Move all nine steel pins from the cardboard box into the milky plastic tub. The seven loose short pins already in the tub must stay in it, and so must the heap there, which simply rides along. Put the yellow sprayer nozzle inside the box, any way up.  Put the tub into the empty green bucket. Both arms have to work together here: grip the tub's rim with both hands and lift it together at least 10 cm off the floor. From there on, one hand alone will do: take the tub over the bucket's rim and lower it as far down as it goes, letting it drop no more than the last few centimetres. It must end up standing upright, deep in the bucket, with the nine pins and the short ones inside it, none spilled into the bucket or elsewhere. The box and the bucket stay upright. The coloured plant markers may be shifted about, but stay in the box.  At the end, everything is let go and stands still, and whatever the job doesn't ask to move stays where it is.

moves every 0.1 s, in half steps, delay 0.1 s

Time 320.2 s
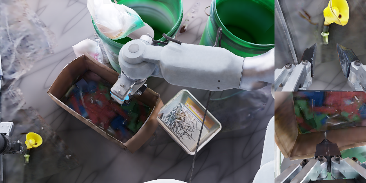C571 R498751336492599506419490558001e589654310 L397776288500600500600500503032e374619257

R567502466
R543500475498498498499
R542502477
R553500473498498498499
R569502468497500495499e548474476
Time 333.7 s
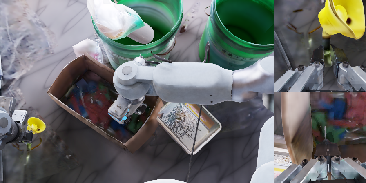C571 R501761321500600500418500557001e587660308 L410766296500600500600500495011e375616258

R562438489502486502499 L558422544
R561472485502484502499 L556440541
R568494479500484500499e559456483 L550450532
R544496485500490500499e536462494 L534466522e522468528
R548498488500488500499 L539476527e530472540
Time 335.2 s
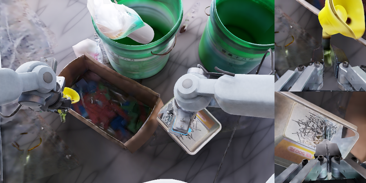C571 R539763314498600501406498533001e616644294 L444747317500600500600500495011e393607279

R529548490 L542506532
R526548492 L535522526e520536519
R524560493 L537540529e526552522
R532572487498498500499 L549548529
R521550490 L532532522
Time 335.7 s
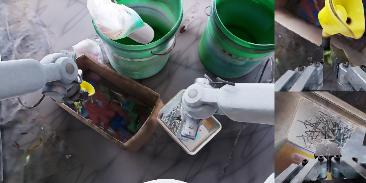C571 R546777312499600501405499531001e616648292 L455753324500600500600500495011e401614286

R522550493498498498499e496526489 L523540515
R520560492e492532488 L521556517e515564505
R525570487498498500499 L524568514e518578504
R520548492 L519548508
R509522496 L518548510
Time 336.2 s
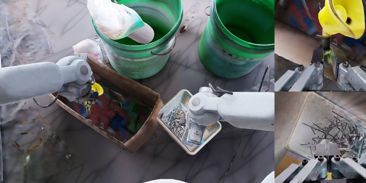C571 R552791310500600500405500530001e615653290 L460765328499600500600501495011e407627289

R497506497 L519558515
R492504498 L520572511e529572498
R494502499 L511548507e513554495
R494502499 L513546505
R495502497 L515548514
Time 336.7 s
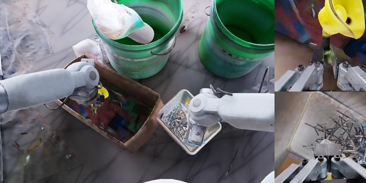C571 R553792310500600500405500530001e615654290 L463779330499600500600501495011e413639290

R496502499 L517552508
L509544506
L505528505
L503522503e508526492
L503522503e506528491
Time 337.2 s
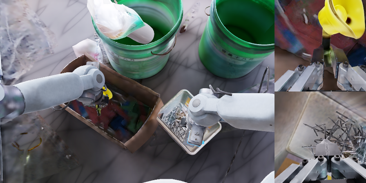C571 R553793310500600500404500529001e614654290 L466788332500600500600500494011e419647290

L504522499
L503518503
L507514504
L506514501
L504514501
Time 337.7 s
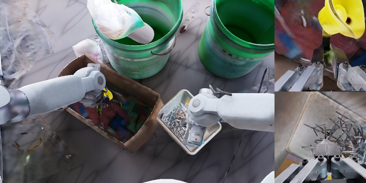C571 R553793310500600500404500529001e614654290 L466793332500600500600500495011e420651289

L504514501
L502510500
L502506498
hold
hold
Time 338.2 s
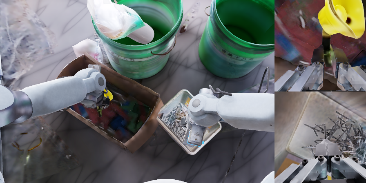C571 R553793310500600500404500529001e615654290 L466795332500600500600500495011e421652289

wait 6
R500474500500484502524 L518460494498494498515
R500446500500468502524 L534420485499488494515
R503430505502464502518 L548396488500486492512
R499428504500464502505 L549396482500486492500e448472486
R502428500500464502500 L551398481500488492500e448486478
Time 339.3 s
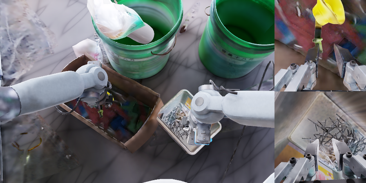C571 R553783310498600499400499508024e618648290 L472780329502600500600498504024e415646289

R499428504501464504500 L554400477498486489500
R503434507500464502500 L560402479501484488500
R502436511500464502500e523470481 L558402478500482490500e468504478
R509450525502468502500e520476482 L561430473498484491500e481532475
R513464534502474502500 L573454469497482487500
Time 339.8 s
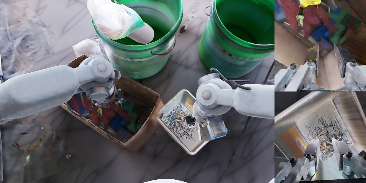C571 R553768310497600497403497476024e623640288 L482759325508600500598492518024e406643285

R515472534502478502500 L564468469498482489500
R520482546503478503500 L564480471498482491500e509554479
R525492551502478502500 L571492467496482489500e516574473
R527494553502480500500e495478515 L576498462495482487500
R526496555504480501500e487462532 L572496465496482489500
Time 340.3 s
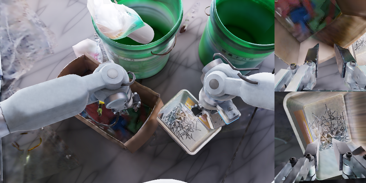C571 R557763319495600496413494452024e624635288 L500752317517598501591484537024e408656280

R523500552502476500500 L571496467496482491500e529558480
R527502551500476500500 L567500466494482490500e532566475
R519502533502488500500 L569512466494482490500
R513500515 L563520473495486493500
Re487476520 L559522474495488493500
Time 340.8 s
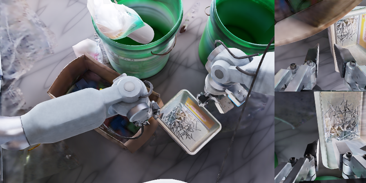C571 R561763329494600496422493438024e621628294 L515753310524597501583479551024e414667276

Re482470525 L534516487497492495500e525538479
R501496504 L525518489498496498500e521536478
L527520490498494498500
L527518490
Re478468526 L518516494498496500500
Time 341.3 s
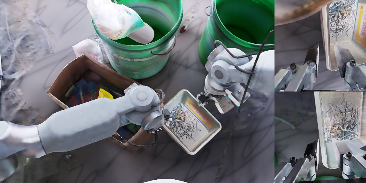C571 R561763329495600496422493438024e619625297 L527758306528596501579477557024e422676273

Re474464531 L513514495
R505498503 L512510494498498498500
L511508496e509514490
Re478474524 L509510496
Re473468529 L512508494498498500500
